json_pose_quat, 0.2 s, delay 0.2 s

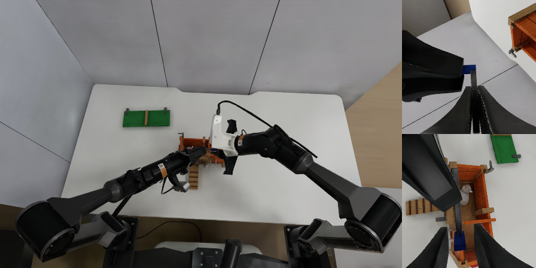R 248 -5 247, 21 56 -81, 98 -6 20, 23. L 240 39 238, 53 -81 -25, 20 41 -89, 5. Camera -32 36 968, 42 1 -91, 4 -100 1
{"right": {"position": [0.248, -0.005, 0.247], "rotation": [0.131, -0.672, -0.671, -0.283], "gripper": 0.023}, "left": {"position": [0.240, 0.039, 0.238], "rotation": [0.287, -0.069, 0.788, -0.541], "gripper": 0.005}}

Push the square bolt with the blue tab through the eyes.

{"right": {"position": [0.247, -0.006, 0.245], "rotation": [0.132, -0.674, -0.670, -0.282], "gripper": 0.024}, "left": {"position": [0.240, 0.039, 0.237], "rotation": [0.287, -0.069, 0.788, -0.540], "gripper": 0.000}}
